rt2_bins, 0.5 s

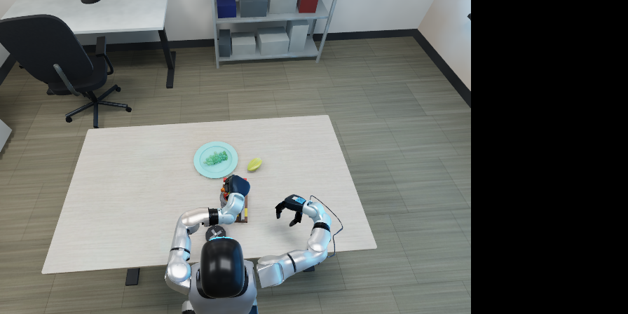R 229 -259 150, -63 52 -57, 64 77 -1, 46, tips -56 55 113, -54 110 120, -62 49 36. L 342 -46 222, 29 42 -86, 80 -60 -2, 35, tips 3 60 124, 3 104 131, 42 42 54. Camera -154 -32 1215, 56 -3 -83, -7 -100 -1

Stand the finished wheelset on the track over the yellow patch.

0 130 122 132 147 140 111 92 128 126 128 128 130 128 128 128 128 129 128 140 128 128 129 199 128 128 128 128 128 128 128 128 128
